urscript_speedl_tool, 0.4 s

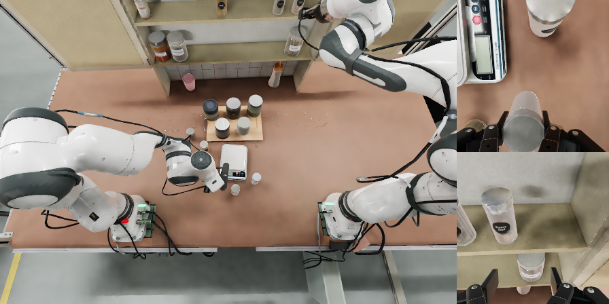R 322 516 764, 1 67 74, 100 -2 0, 65. L -101 982 218, 0 100 0, -12 0 -99, 44. Camera 1048, -1 93 36, 100 1 0

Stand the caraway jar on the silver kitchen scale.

speedl(in_tool([-0.132, 0.214, 0.023, 0.01, -0.89, 0.00]), a=5) # right
rq_move(0) # right
speedl(in_tool([-0.004, 0.004, -0.100, 0.00, 0.00, -0.09]), a=5) # left
rq_move(191) # left
